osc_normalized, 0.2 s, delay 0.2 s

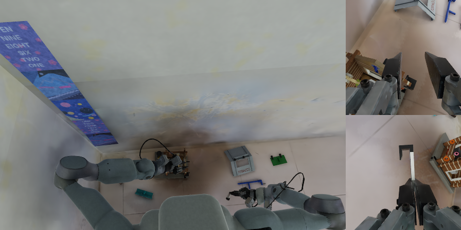R 163 -317 133, 15 80 -58, 56 42 72, 3. L 331 -52 262, 15 -73 -66, -92 -35 18, 27. Camera 64 36 1572, 41 -3 -91, -8 -100 -1

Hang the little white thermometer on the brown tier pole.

[0.078, 0.100, 0.039, 0.106, -0.016, -0.095, 1.00, 0.048, -0.012, 0.039, -0.048, -0.048, -0.103, 0.46]
